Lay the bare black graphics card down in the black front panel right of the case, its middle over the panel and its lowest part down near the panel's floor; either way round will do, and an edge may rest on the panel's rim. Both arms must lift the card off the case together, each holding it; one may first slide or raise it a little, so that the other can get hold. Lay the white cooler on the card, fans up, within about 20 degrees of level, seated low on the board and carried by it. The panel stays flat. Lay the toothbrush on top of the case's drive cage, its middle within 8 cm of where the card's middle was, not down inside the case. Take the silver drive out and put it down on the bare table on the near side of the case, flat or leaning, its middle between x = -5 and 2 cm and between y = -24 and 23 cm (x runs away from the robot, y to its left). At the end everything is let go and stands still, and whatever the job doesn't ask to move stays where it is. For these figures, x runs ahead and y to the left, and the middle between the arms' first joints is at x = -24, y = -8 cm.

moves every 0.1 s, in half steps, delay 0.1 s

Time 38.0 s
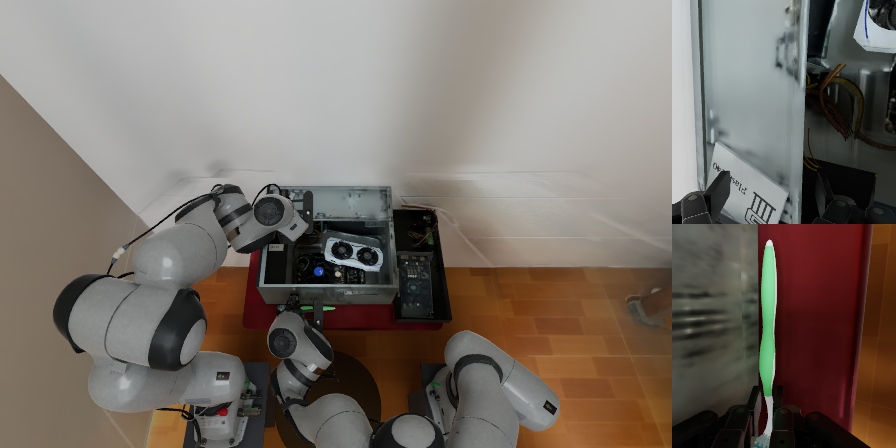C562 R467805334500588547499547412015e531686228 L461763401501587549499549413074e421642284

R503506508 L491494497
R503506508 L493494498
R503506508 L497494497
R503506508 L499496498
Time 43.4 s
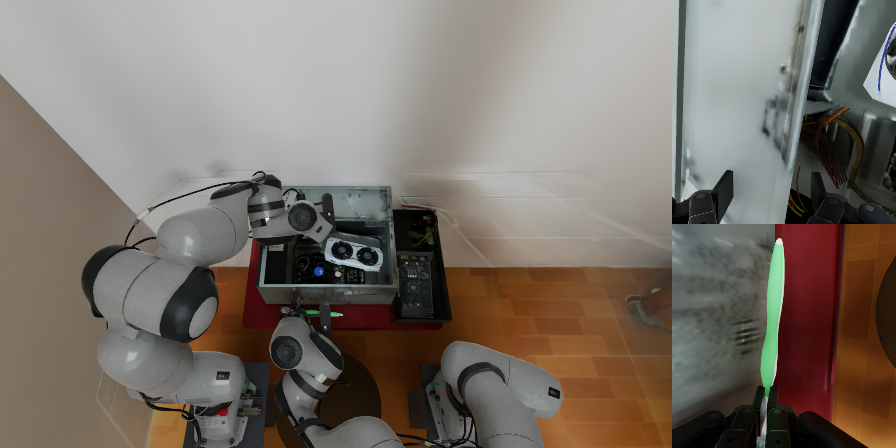C562 R473783325501588547499547412007e548677217 L473771403494587549512550414066e424645296

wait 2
L498492494494502500500
L495484491489502499500
L487470479474506498500
L477458470466510499500
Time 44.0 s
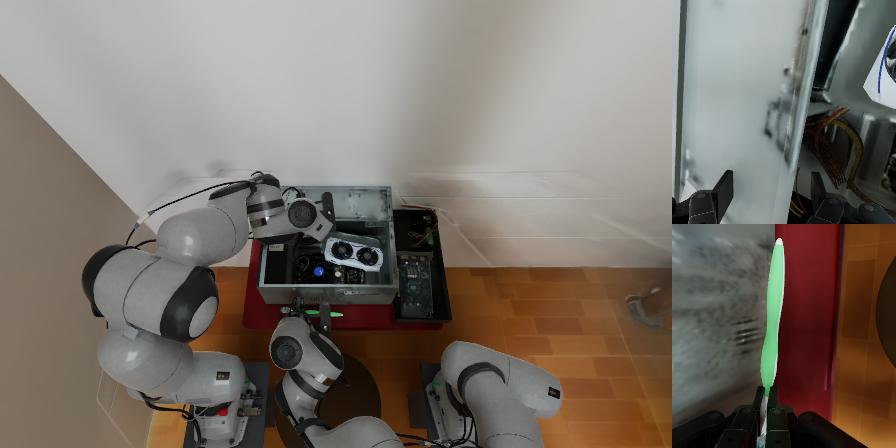C562 R473783325501588547499547412007e548677217 L473771403494588546513547412066e424645296

L476458468471510501500
L458454451462514500500
L447452436449516498500
L440450429442518496500
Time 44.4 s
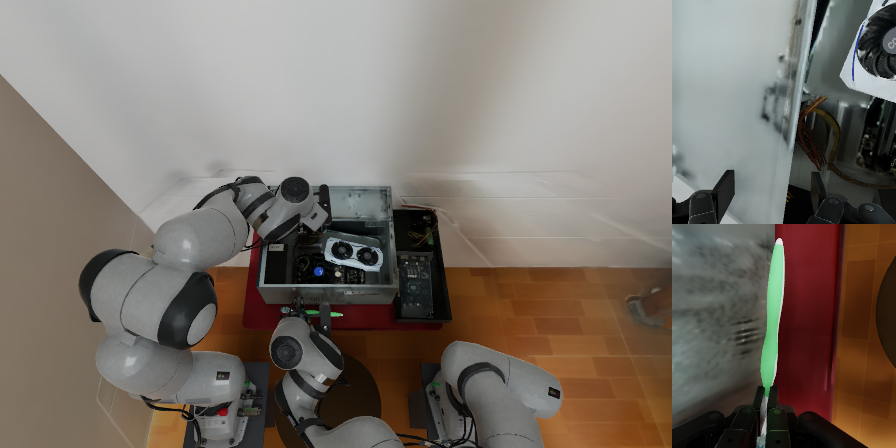C562 R473783325501588547499547412007e548677217 L470769399496596528509528404066e424644293

L438448434441520495500
L449456450454516494500
L461466458462514494500
L471480472478508492500
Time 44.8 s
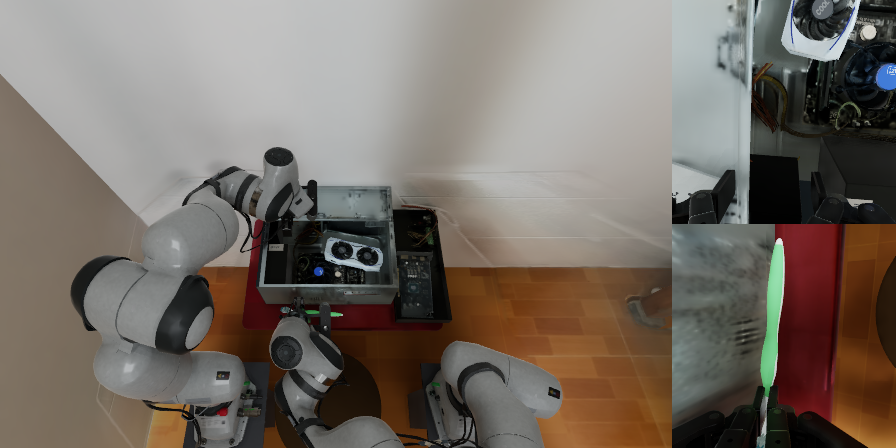C562 R473783325501588547499547412007e548677217 L462765390496600501503501400066e423644291

L480494477489506491500
L489498487495504491500
L494498489497504491500
L496498489497502491500
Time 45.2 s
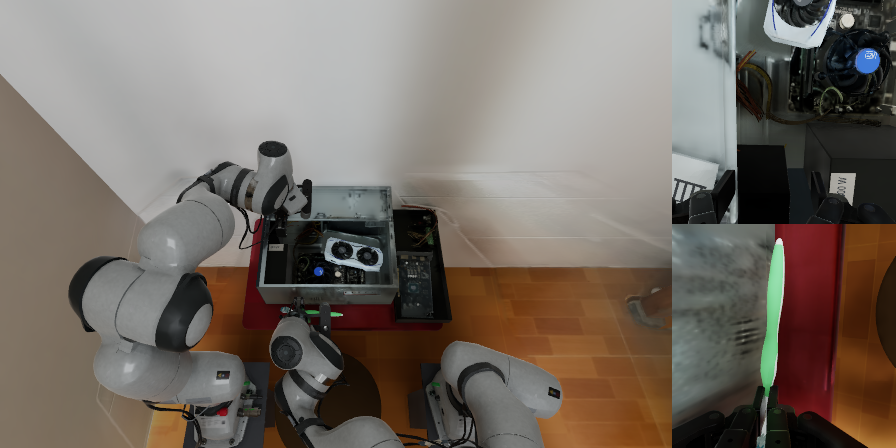C562 R473783325501588547499547412007e548677217 L458763387496600492500492400066e422644291

L499496490497502492500
L497496491497502492500
L499496492499502492500
L497496492500502494500
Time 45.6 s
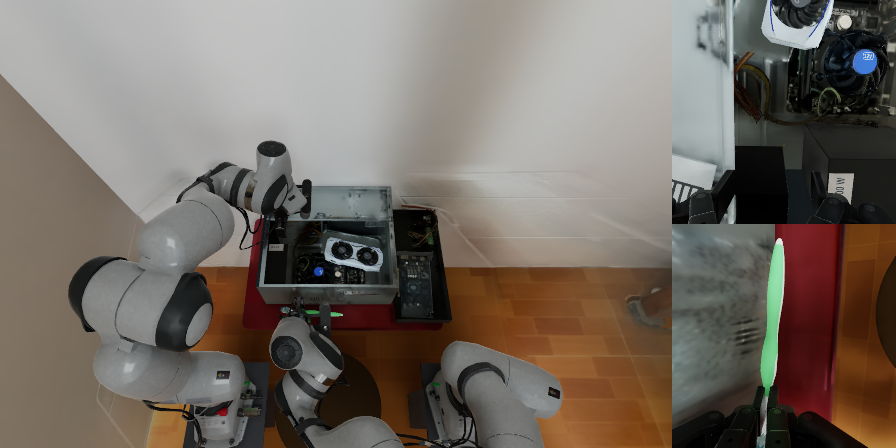C562 R473783325501588547499547412007e548677217 L458763387498600491500491400066e422644291

L496496493
L496494495
L499494496
L501492496
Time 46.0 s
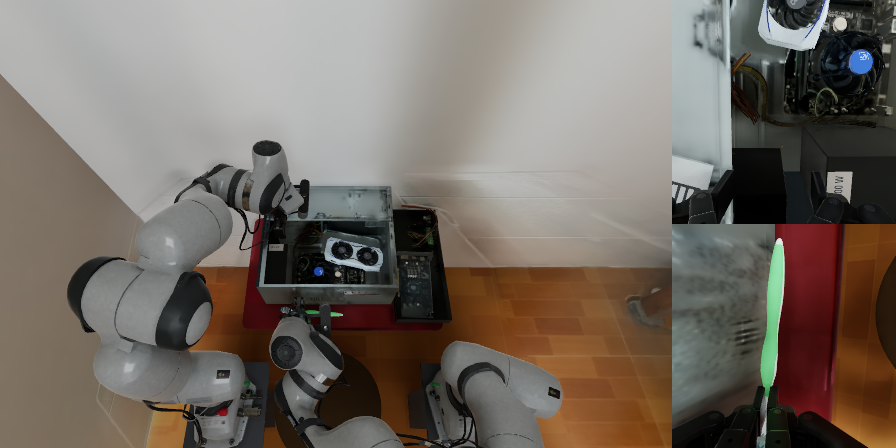C562 R473783325501588547499547412007e548677217 L457764387500599490499490401066e422644292

L501492496
L501494497
hold
hold
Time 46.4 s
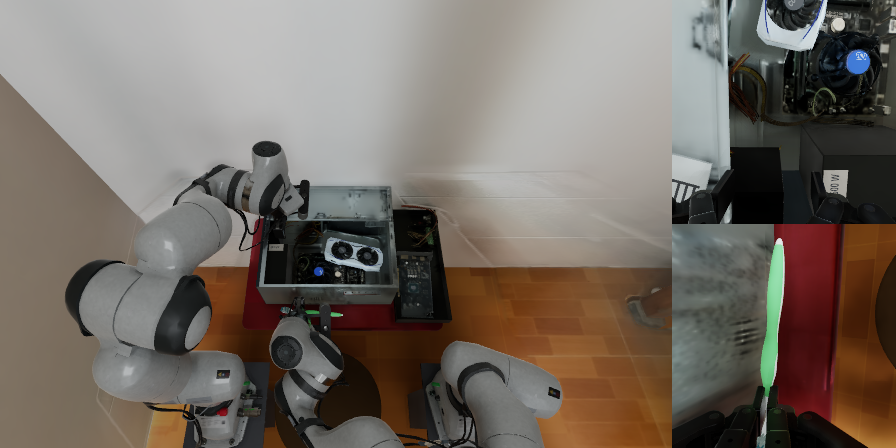C562 R473783325501588547498547412007e548677217 L457763386500600491499491400066e422643290

hold
L501504502
hold
hold
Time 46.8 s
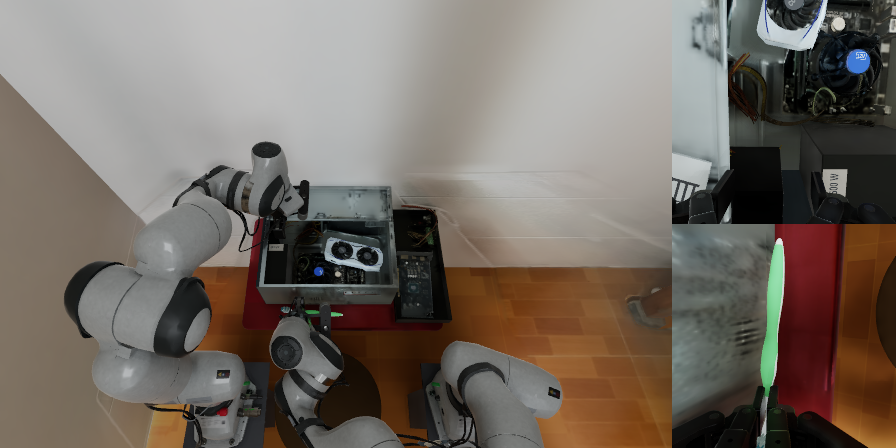C562 R473783325501588547499547412007e548677217 L457763386500600491499491400066e422643289

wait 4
L502508506
L503516508
L503524509
L502530512
L503528516
L503522522
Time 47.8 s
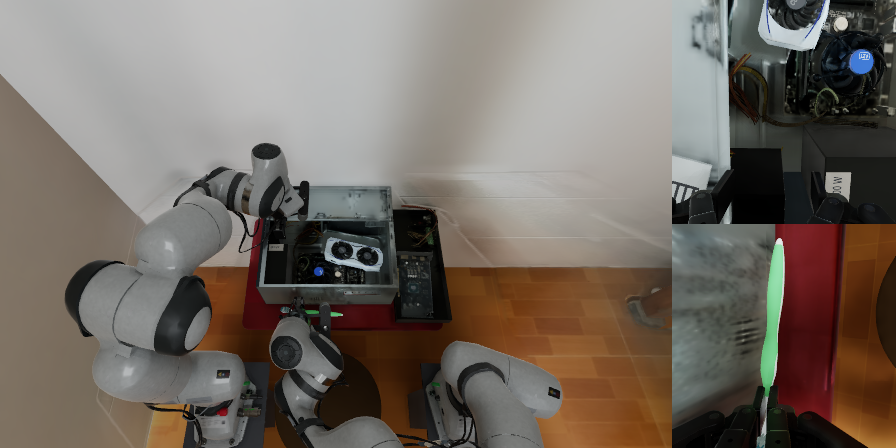C562 R473783325501588547499547412007e548677217 L457764386500600492499492400066e422643290

L503516527
L504510530
L505506534
L503506535
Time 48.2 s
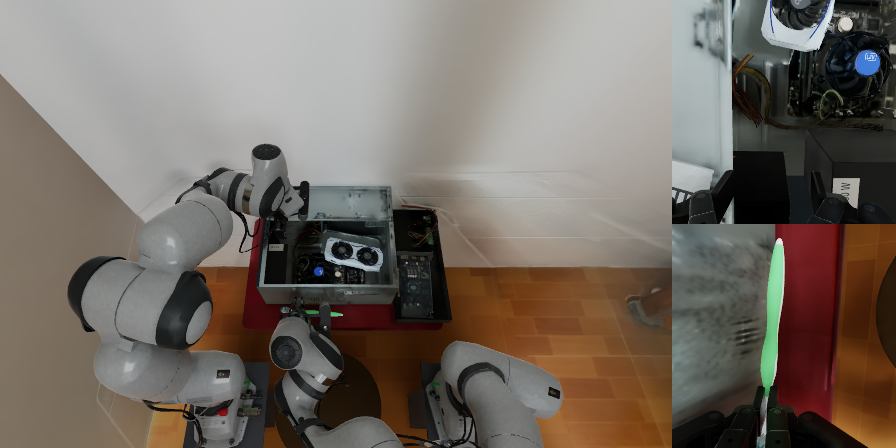C562 R473783325501588547499547412007e548677217 L458766387501600492499492400066e422644292

L502506531
L500508525
L498498518
L497488516
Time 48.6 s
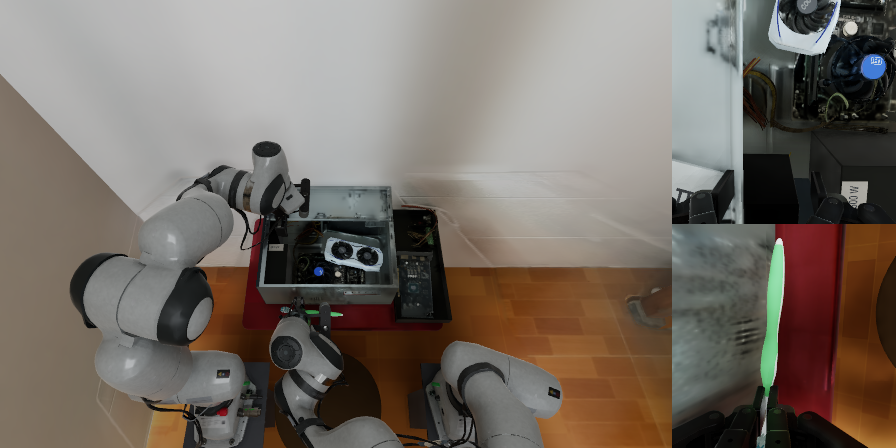C562 R473783325501588547499547412007e548677217 L459766389502600492499492400066e422644293

L498484518499502504500
L495480516503502503500
L494486519516502505500
L494490521527502506500
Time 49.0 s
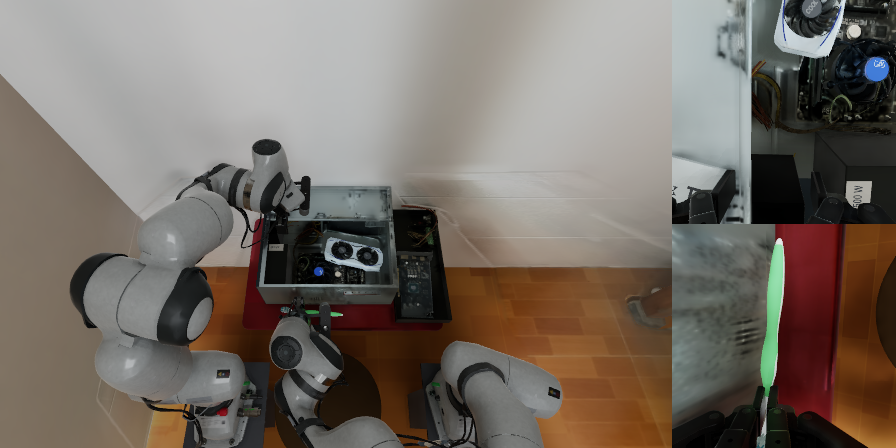C562 R473783325501588547499547412007e548677217 L459764391502600494499494400066e422644293

L493494528546502506500
L487498525559500507500
L486500520564498508500
L487498513563498506500
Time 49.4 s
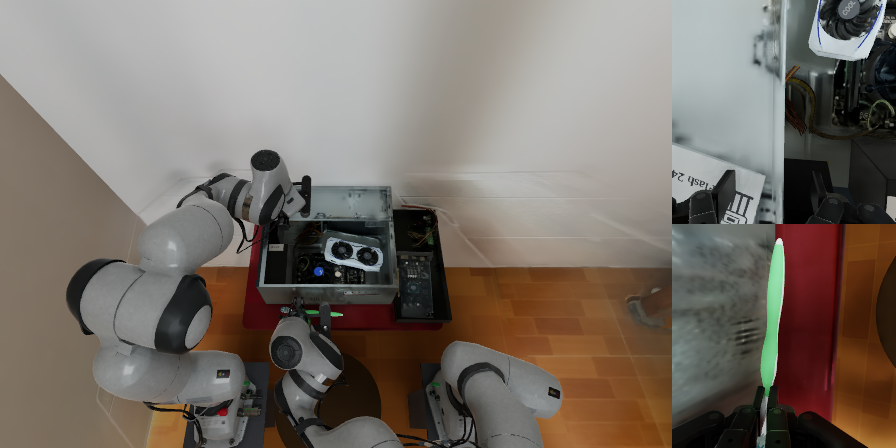C562 R473783325501588547499547412007e548677217 L460765398503599516499516401066e422643290

L489496506553498506500
L491496505544498504500
L491494505530498502500
L494492506522498503500
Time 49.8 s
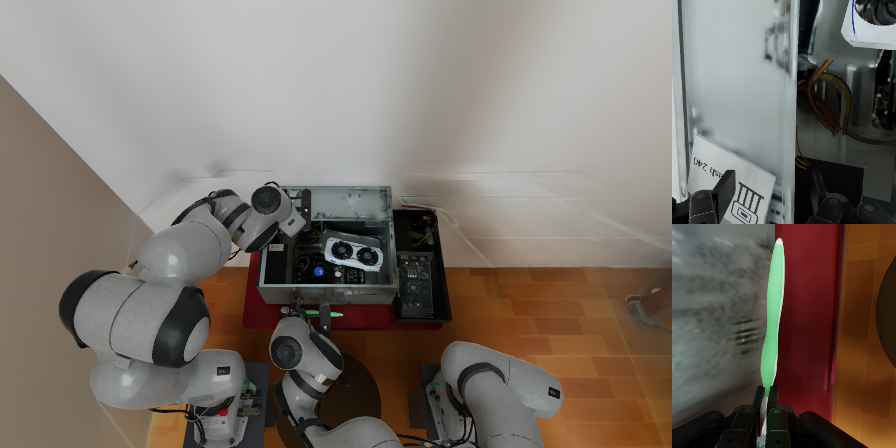C562 R473783325501588547499547412007e548677217 L459766401502591542499542409066e422642285

L495490504513500502500
L496490501509500503500
L500490500507500502500
L499492498
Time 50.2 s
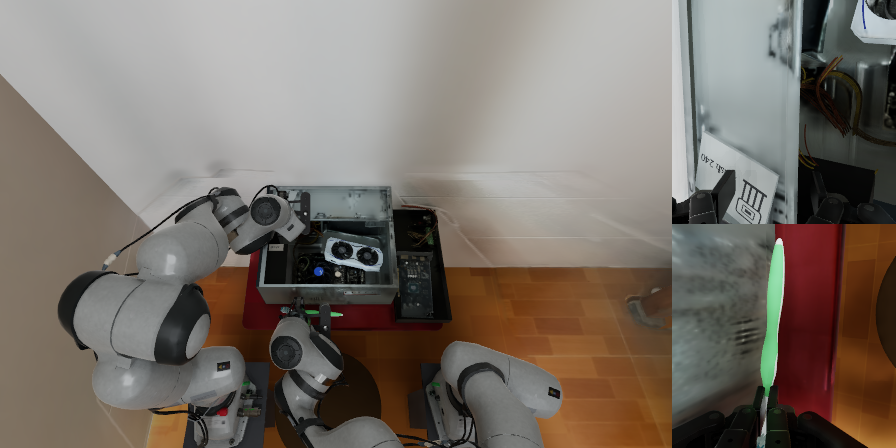C562 R473783325501588547499547412007e548677217 L459766401502588548499548412066e422642285

L499492498
L497492499
L497492499
L496494499
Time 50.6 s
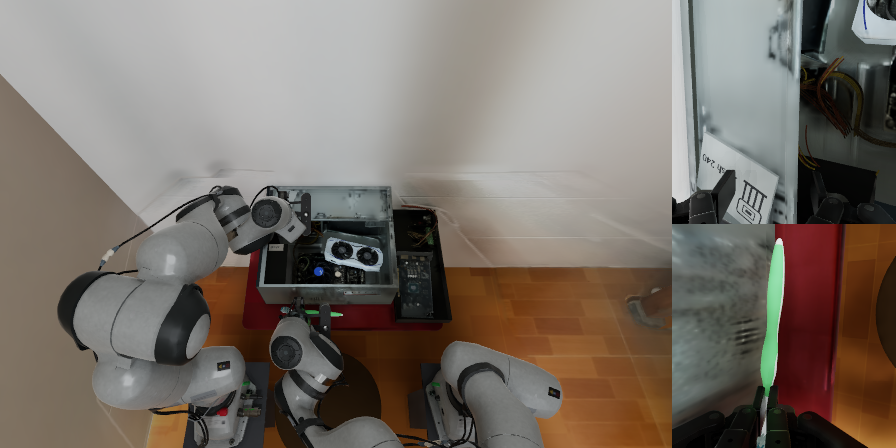C562 R473783325501588547499547412007e548677217 L459765401501587549499549413066e422642285

L497496499
hold
hold
hold
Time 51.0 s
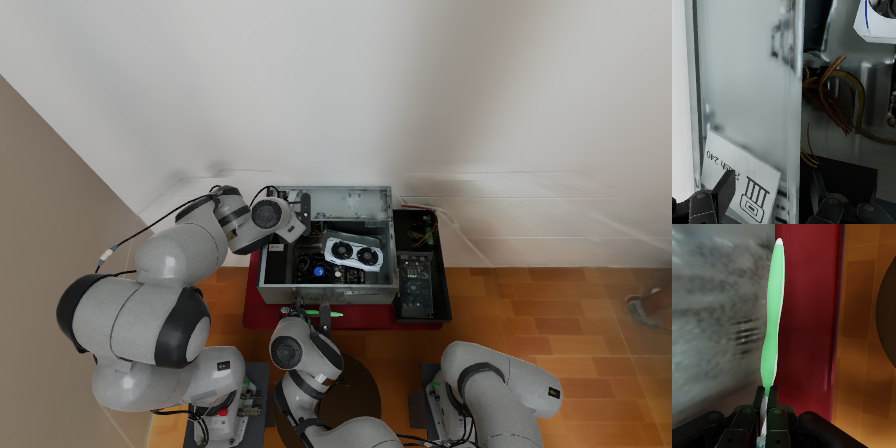C562 R473783325501588547499547412007e548677217 L459764401501587550499550413066e422642284

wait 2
L497508499
L493516498
L491524499
L492530501
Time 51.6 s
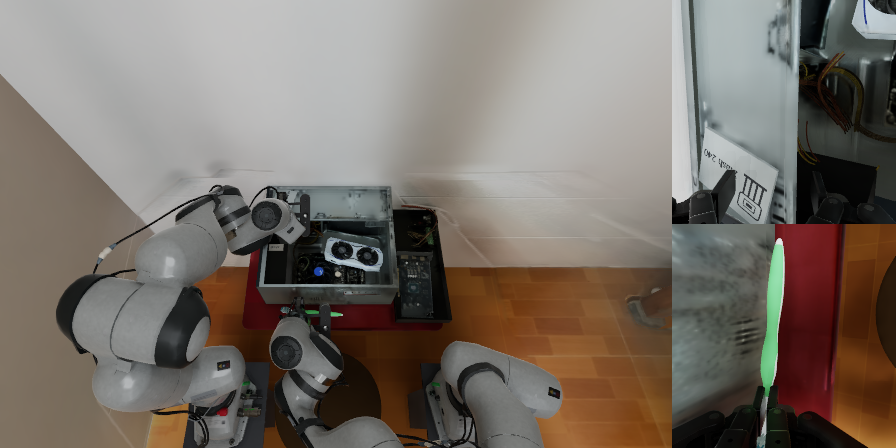C562 R473783325501588547499547412007e548677217 L458765401500586550498550414066e422642284

L497534499
L506538498
L511540496494502496500
L516538497494502496500
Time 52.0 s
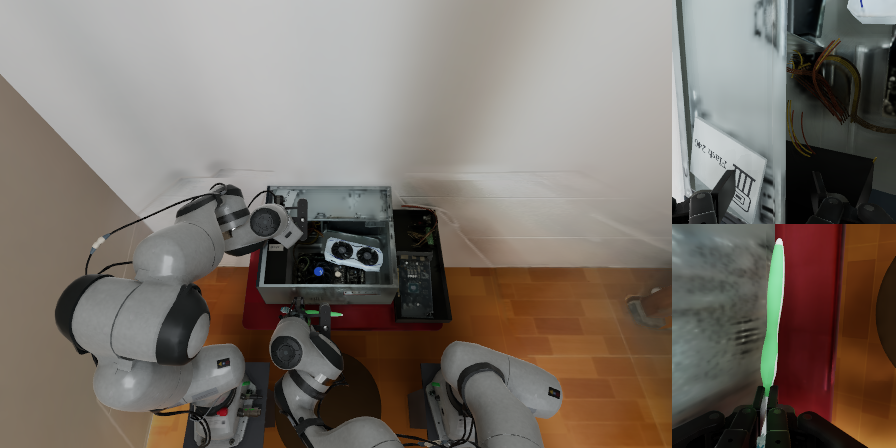C562 R473783325501588547499547412007e548677217 L455767399498586552498551414066e422642285

L515532501494502494500
L514526504496502493500
L513520506496502495500
L513518508496502495500
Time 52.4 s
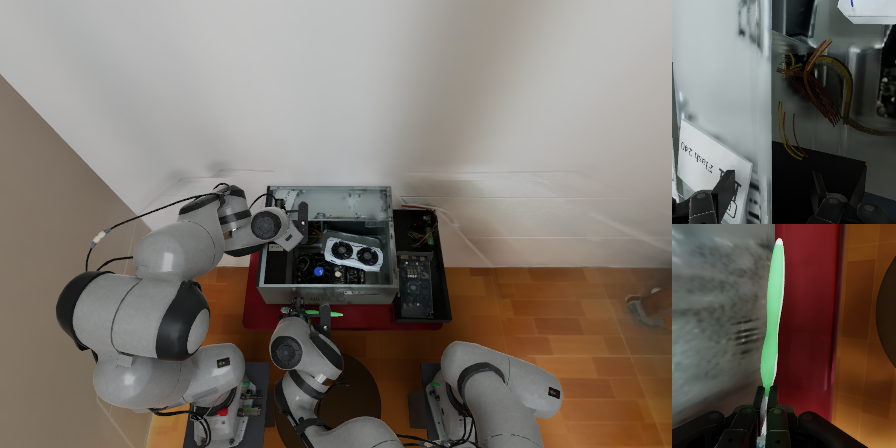C562 R473783325501588547499547412007e548677217 L456770398498586551498551414066e421642286

L522518508496502495500
L530518507494502496500
L541518507494502496500
L549518509494502496500
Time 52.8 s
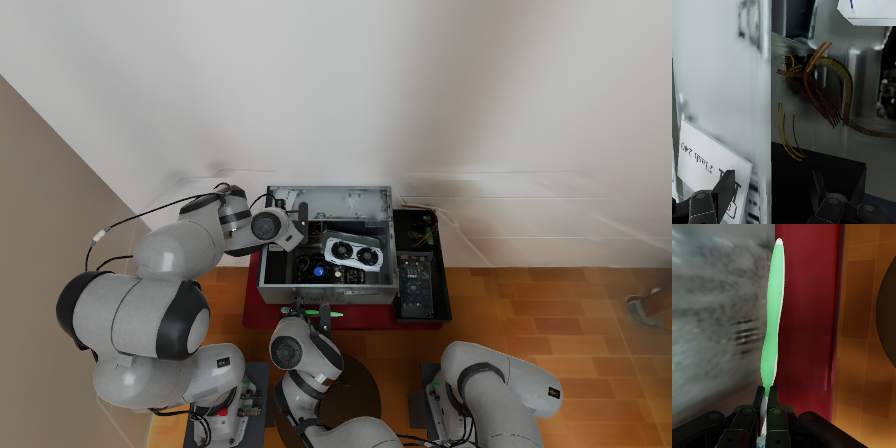C562 R473783325501588547499547412007e548677217 L456770398499586551498551414066e421642286

L554518509494500496500
L554516509
L549516509
L545516508
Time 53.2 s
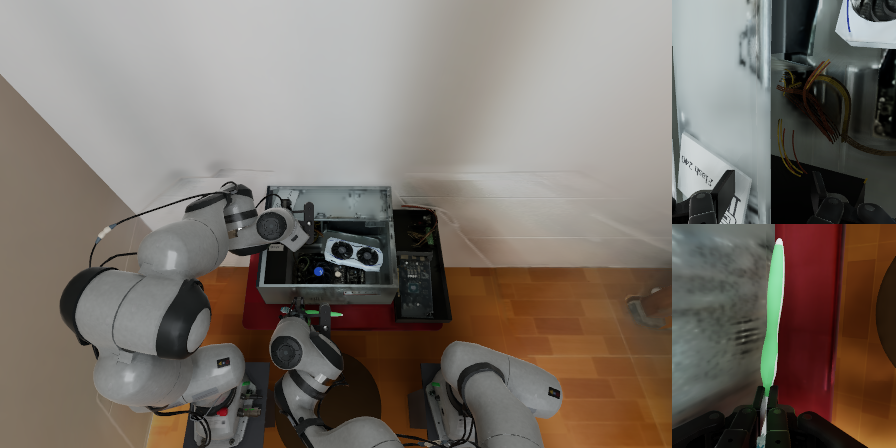C562 R473783325501588547499547412007e548677217 L462770398501586551498551414066e422643288

L535516509
L527516510
L520516510
L516516509
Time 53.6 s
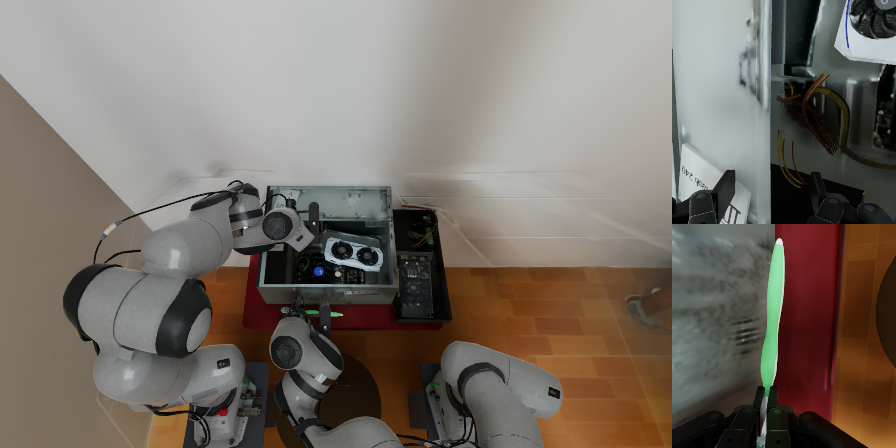C562 R473783325501588547499547412007e548677217 L465770398501586551498551414066e422643289

L515516508
L513516508
L510516505
L504516501
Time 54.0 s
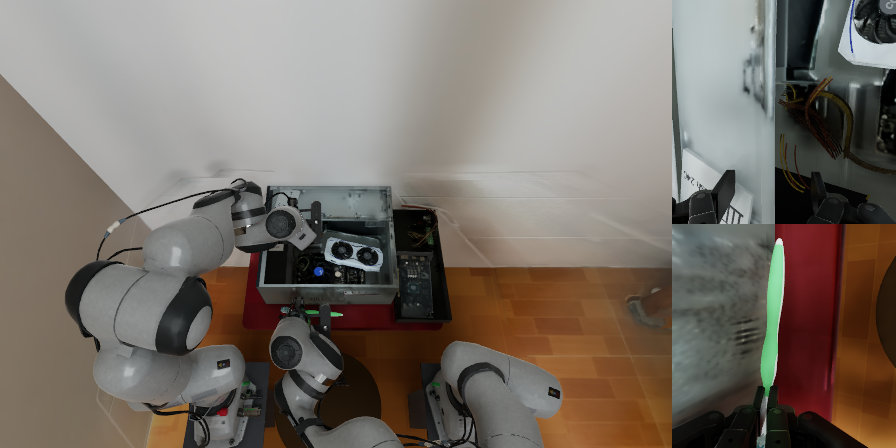C562 R473783325501588547499547412007e548677217 L466770399500586551498551414066e422643290

L501516496
L496516493
L495516491
L495516491
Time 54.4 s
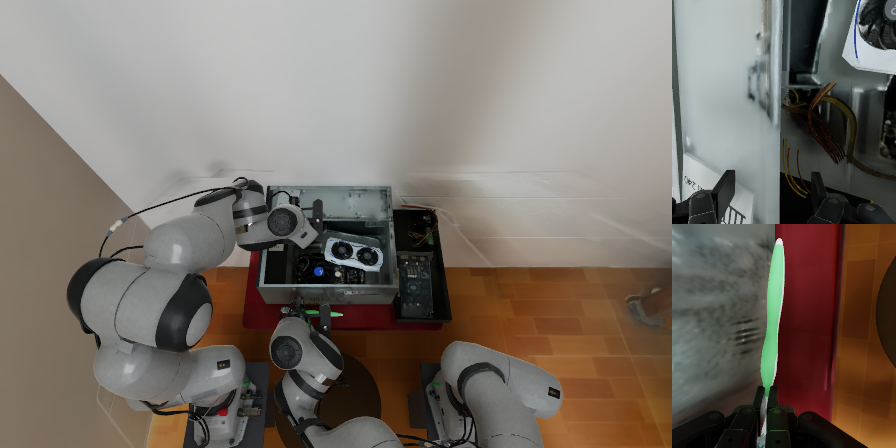C562 R473783325501588547499547412007e548677217 L467770400501586551499551414066e422643291

L495516491
L495516491
L495516491
L495516491
L494508494
L492500496
L485492499
L475486502
L456486502
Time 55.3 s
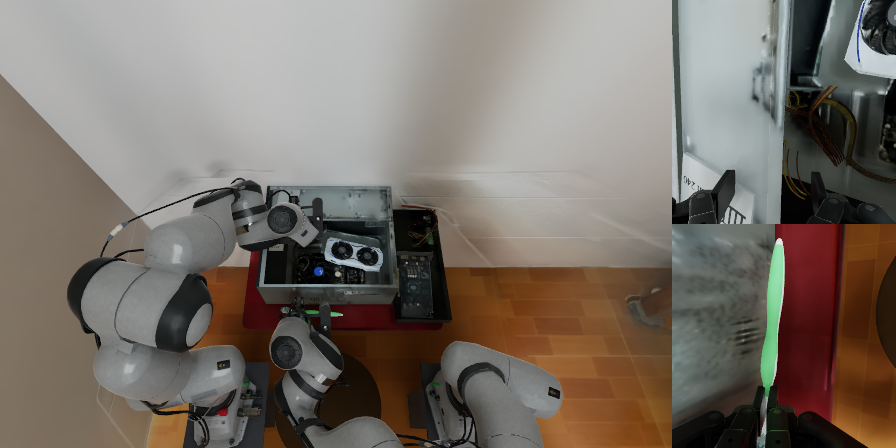C562 R473783325501588547499547412007e548677217 L468770400501587549501549413066e422643291

L441486501
L441486499503504503500
L447488493503504503500
L460488488
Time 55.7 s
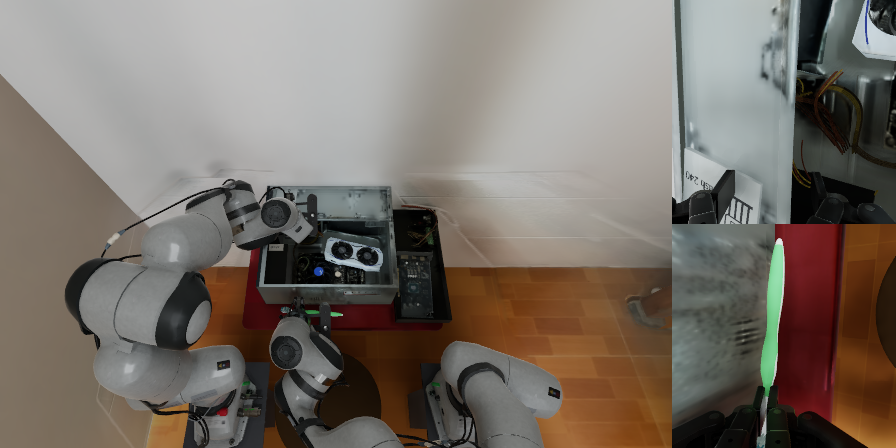C562 R473783325501588547499547412007e548677217 L463769402501588548501548412066e421643291

L468488486
L470492485
L471498484
L470504480
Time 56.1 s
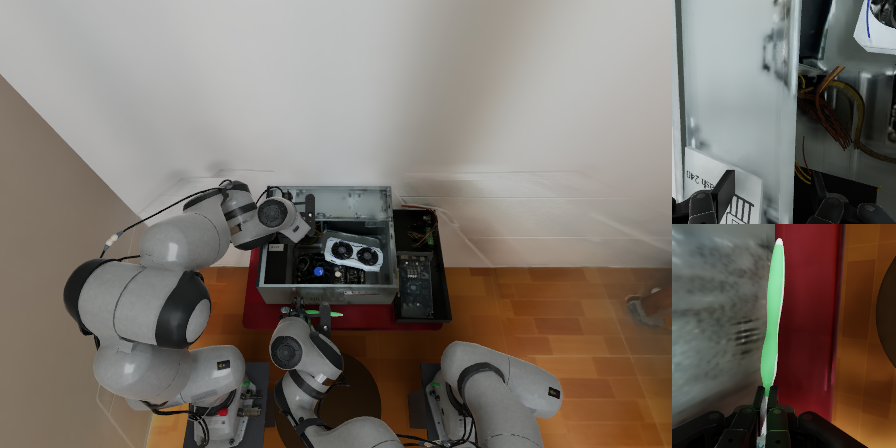C562 R473783325501588547499547412007e548677217 L462769403502588548500548412066e421643291

L471512476
L472516474
L473518469
L475518470
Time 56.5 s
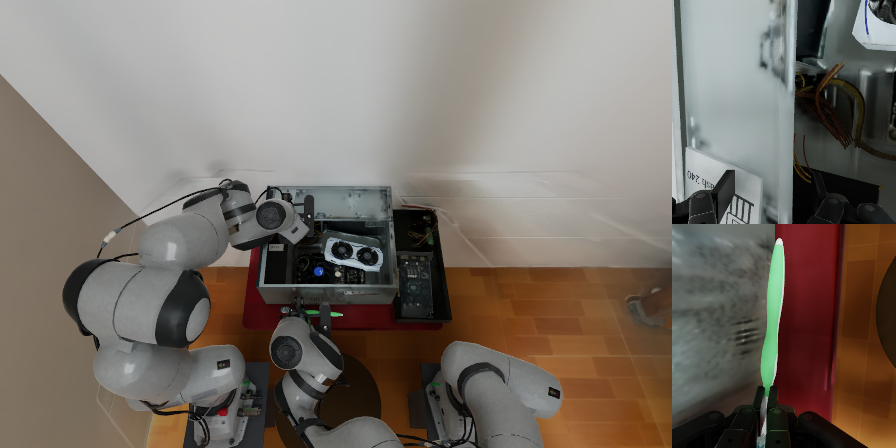C562 R473783325501588547499547412007e548677217 L462770402502587549499549413066e421643291

L475518470
L482518470
L490518470
L501518470
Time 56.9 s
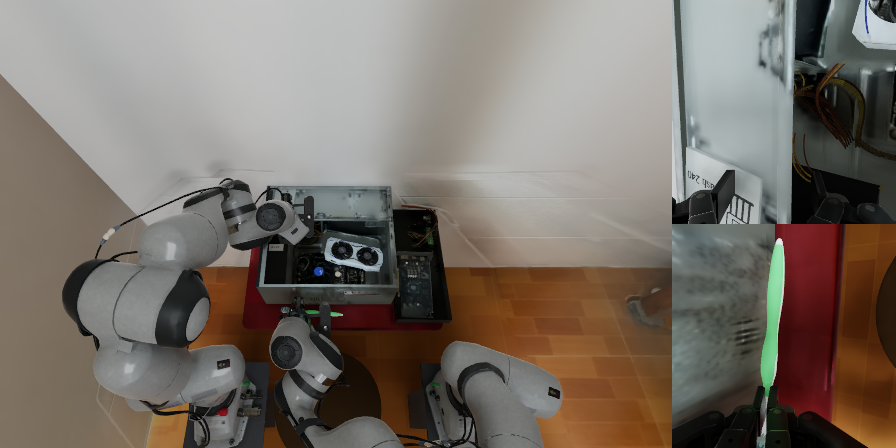C562 R473783325501588547499547412007e548677217 L461770402502587550499550413066e421643291

L509518470
L520518470
L528518470
L534518470
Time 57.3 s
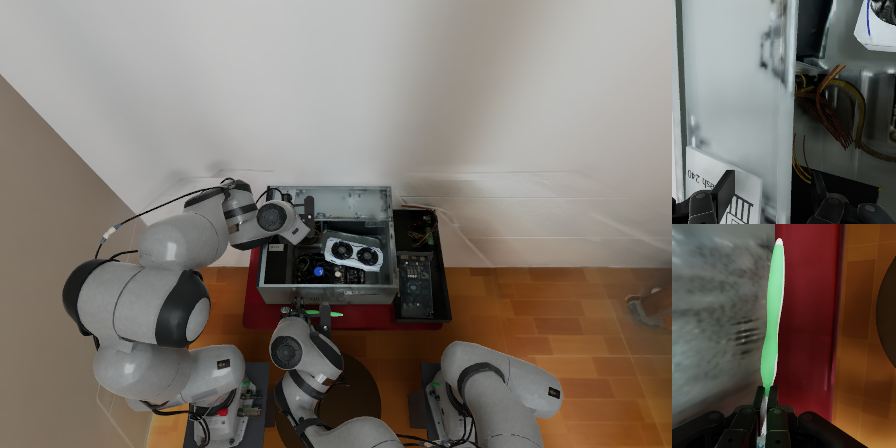C562 R473783325501588547499547412007e548677217 L462770402502587550500550413066e421643291

L537518471
L529518473
L523518475
L516518478
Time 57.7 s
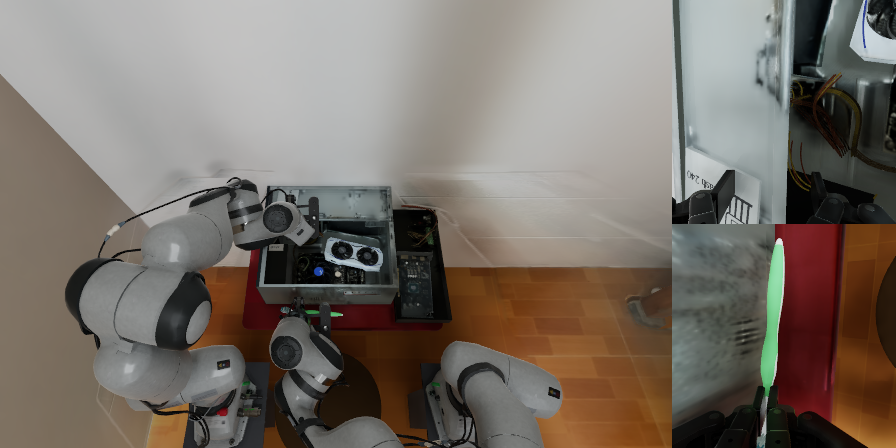C562 R473783325501588547499547412007e548677217 L465770401501587550500550413066e421643291

L514518478
L514518478
L514518478
L514518478
L514518478
L514518478
L514518478
L514518478
L514518478
L514518478
L511506482499502503511
L509494484499502503511
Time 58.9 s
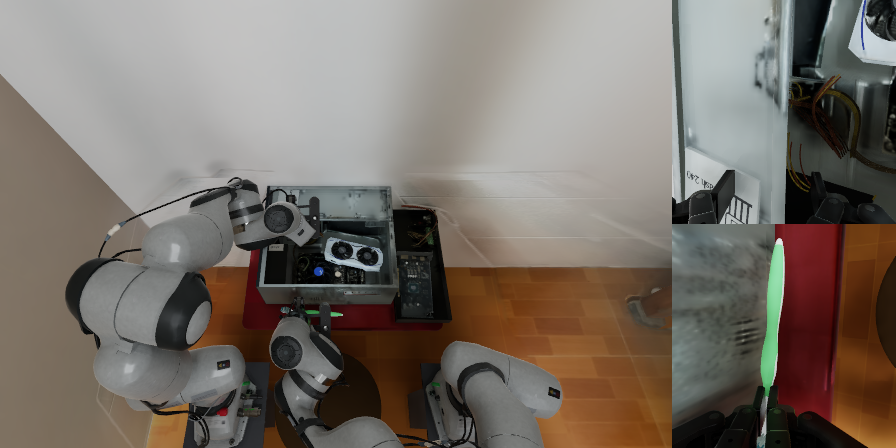C562 R473783325501588547499547412007e548677217 L465770401501587550500550413066e422643291

L507464489499502503510
L499426504
L490414514504496501500
L482410521509490497500
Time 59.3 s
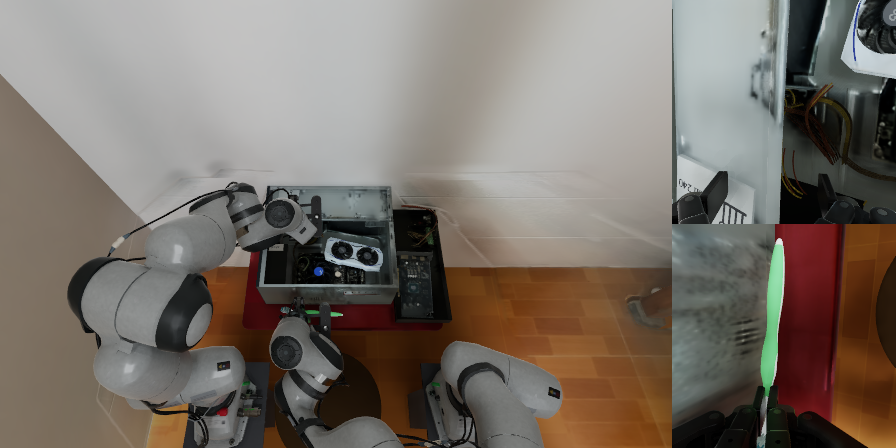C562 R473783325501588547499547412007e548677217 L467769400502589545502545411077e422643291

L480420522511470488500
L480434522508454480500
L483448525507438470500
L485454530505430465500
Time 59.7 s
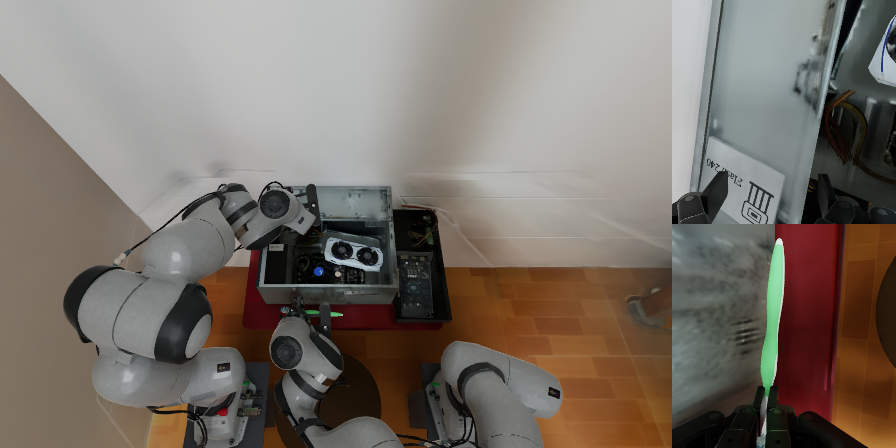C562 R473783325501588547499547412007e548677217 L465763403503589546519545413077e423643287

L485458537506424462500
L485460543506422460500
L500500500500500500500
L500500500500500500500
